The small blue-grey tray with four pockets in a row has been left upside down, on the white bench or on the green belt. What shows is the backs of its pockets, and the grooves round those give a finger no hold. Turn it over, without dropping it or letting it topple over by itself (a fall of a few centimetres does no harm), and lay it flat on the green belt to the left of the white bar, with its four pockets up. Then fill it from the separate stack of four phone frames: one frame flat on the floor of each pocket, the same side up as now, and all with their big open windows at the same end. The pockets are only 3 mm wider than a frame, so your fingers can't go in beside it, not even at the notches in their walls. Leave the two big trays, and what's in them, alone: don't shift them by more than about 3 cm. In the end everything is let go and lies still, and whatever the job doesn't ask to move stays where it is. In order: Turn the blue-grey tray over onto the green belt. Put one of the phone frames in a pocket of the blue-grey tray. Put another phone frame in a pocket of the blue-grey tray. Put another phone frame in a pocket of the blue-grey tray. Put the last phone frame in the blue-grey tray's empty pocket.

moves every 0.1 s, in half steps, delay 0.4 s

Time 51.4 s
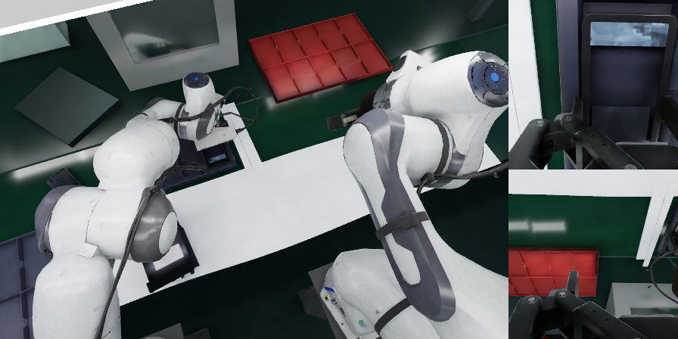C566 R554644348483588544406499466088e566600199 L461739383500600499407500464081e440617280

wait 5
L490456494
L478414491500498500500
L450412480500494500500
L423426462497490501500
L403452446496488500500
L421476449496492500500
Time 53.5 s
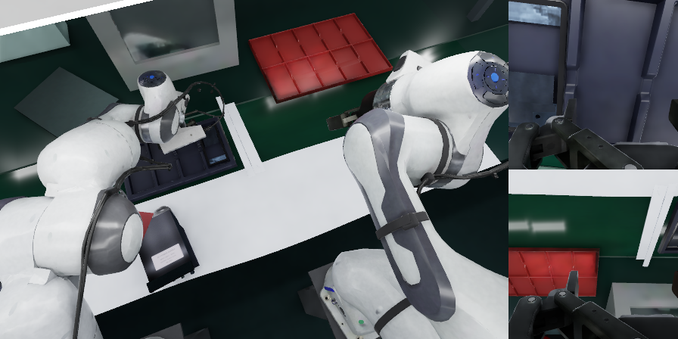C566 R554644348483588544406500466088e566600199 L434729374501600500411500454088e429604272

L419486454499492502500
L436486461500494500500
L432486460500492500500
L428486460500492500500
L418486456500490500500
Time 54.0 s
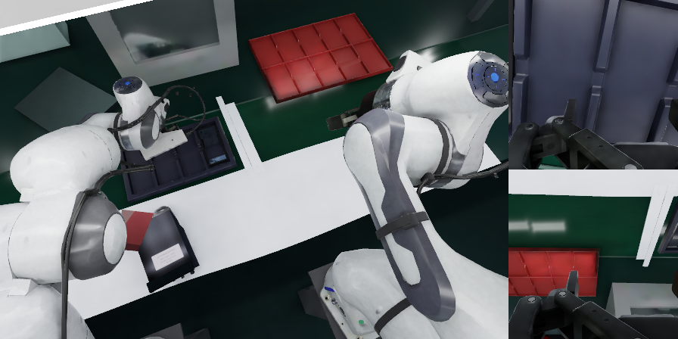C566 R554644348483588544406500466088e566600199 L419729369500600499414500449088e425600269

L437484464500492500500
L435484463502492501500
L431484461502492501500
L422486458500492500500
L438486462500494500500
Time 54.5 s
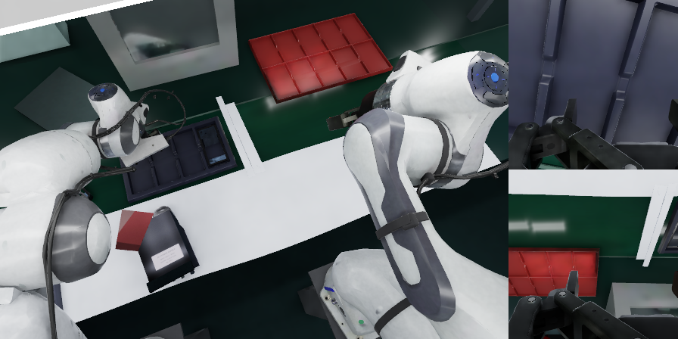C566 R554644348483588544406500466088e566600199 L405729363500600499417500445088e421598267

L435486463500492500500
L431486461500492500500
L424486458500490500500
L439486464502494501500
L436484466502492501500
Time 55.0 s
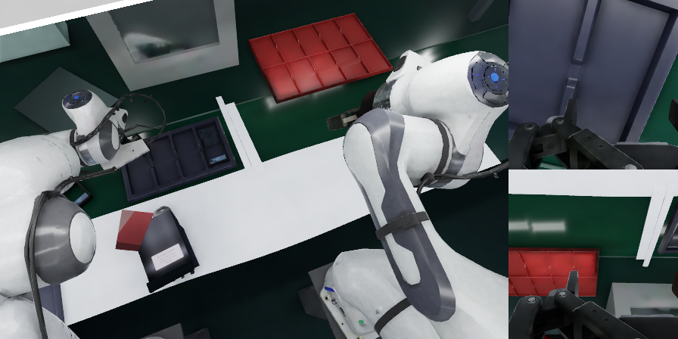C566 R554644348483588544406500466088e566600199 L391729358500600499420500441088e416597264

L433484464502492501500
L423484460500492500500
L441486465500494500500
L437486464501492498500
L435486463501492498500
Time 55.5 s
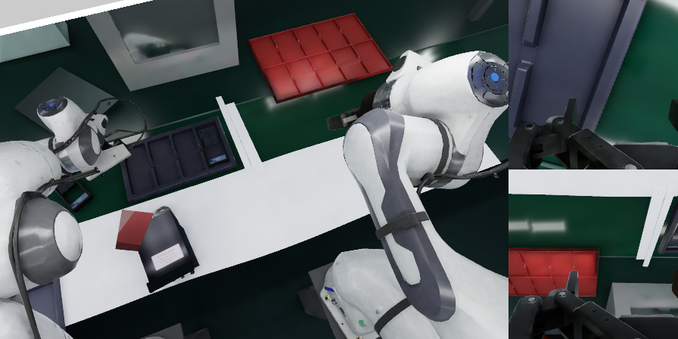C566 R554644348483588544406500466088e566600199 L378729353500600499423500436088e412596263

L423486460500490500500
L440486467500492500500
L437488468500492500500
L435488469500492500500
L428490469500492500500
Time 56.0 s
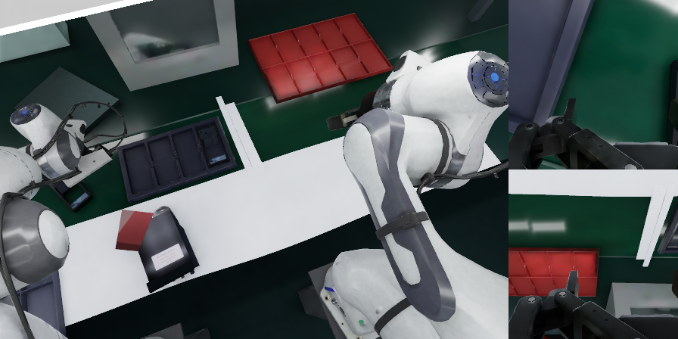C566 R554644348483588544406500466088e566600199 L364728348500600500426500432088e408596261

L437490475500494500500
L445500482500494500500
L455506488
L462512493
L467516497500498500500
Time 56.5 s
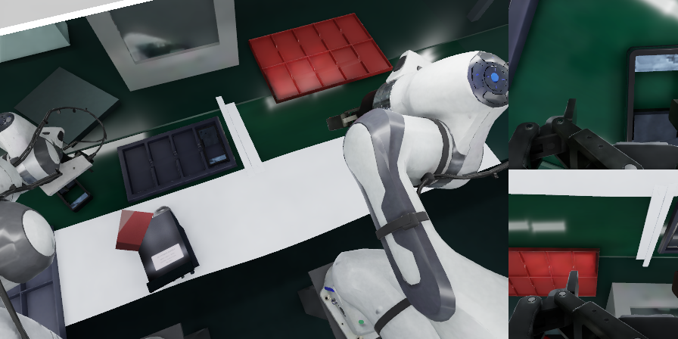C566 R554644348483588544406500466088e566600199 L351728341500600500430500428088e404596260

L467518502
L471516503500498500500
L473514504
L473512504499498502500
L473510504
